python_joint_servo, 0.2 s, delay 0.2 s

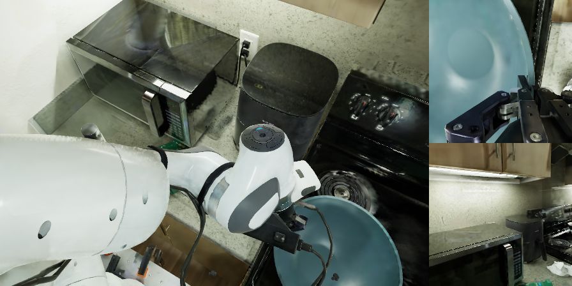R joints -35 -17 -2 -155 -25 145 -16, 324 -281 189, -1 -28 -96, -2 96 -28, 6. Camera 62 -237 900, 48 25 -84, 46 -89 0
arm.servo_j([-0.610, -0.301, -0.030, -2.713, -0.441, 2.536, -0.282])
arm.gripper.move(0.006)

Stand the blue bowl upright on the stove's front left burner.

arm.servo_j([-0.632, -0.276, -0.020, -2.735, -0.496, 2.595, -0.227])
arm.gripper.move(0.000)
